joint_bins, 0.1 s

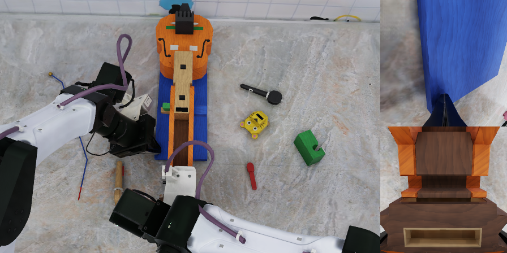R joints 66 108 75 -47 22 64, 218 14 61, 42 -1 -91, -1 -100 1, 78. L joints -21 121 81 -36 35 -24, 374 65 23, -1 -60 -80, 0 -80 60, 0. Camera 1 8 841, 47 -2 -88, 1 -100 2

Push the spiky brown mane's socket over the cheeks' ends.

128 128 128 128 128 128 105 128 128 128 128 128 128 0
